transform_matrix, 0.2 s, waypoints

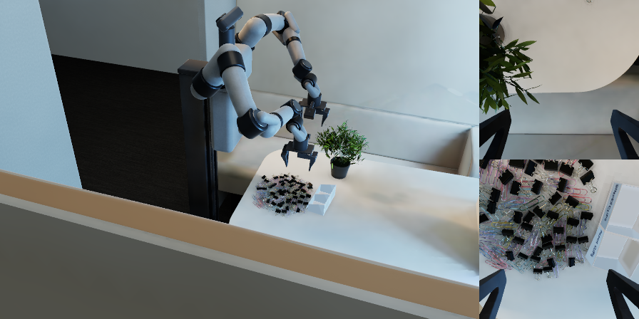R 347 -54 154, -1 -1 -100, 100 2 -1, 89. L 341 192 224, -2 2 -100, -100 -3 2, 89. Base. Camera 642 -1595 1248, -27 78 -56, 94 33 0
right matrix: -0.021 1.000 -0.005 0.347 1.000 0.021 -0.009 -0.054 -0.008 -0.005 -1.000 0.154; gripper: 0.089
left matrix: 0.026 -0.999 -0.021 0.341 -0.999 -0.026 0.024 0.192 -0.024 0.021 -0.999 0.224; gripper: 0.089
base: 0.000 0.000 0.000

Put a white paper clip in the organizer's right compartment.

right matrix: -0.021 1.000 -0.005 0.347 1.000 0.021 -0.008 -0.054 -0.008 -0.006 -1.000 0.154; gripper: 0.086
left matrix: 0.026 -0.999 -0.022 0.341 -0.999 -0.026 0.024 0.192 -0.024 0.021 -0.999 0.224
